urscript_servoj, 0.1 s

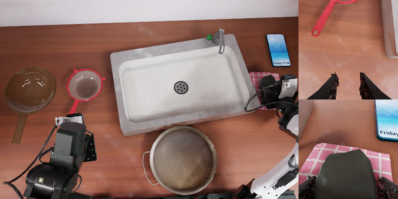R joints -38 122 47 40 -40 -25, 417 -444 25, 89 11 -44, 12 -99 0, 63. L joints -16 41 43 -59 -12 -17, 197 232 177, 56 6 -83, 10 -100 0, 21. Camera 19 34 909, 38 -1 -93, -4 -100 -1
servoj([-0.6698, 2.1313, 0.8188, 0.7000, -0.6965, -0.4303]) # right
rq_move(73) # right
servoj([-0.2805, 0.7200, 0.7461, -1.0262, -0.2088, -0.3013]) # left
rq_move(193) # left

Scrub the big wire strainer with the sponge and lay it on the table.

servoj([-0.6791, 2.0149, 0.8066, 0.5890, -0.6992, -0.4310]) # right
rq_move(31) # right
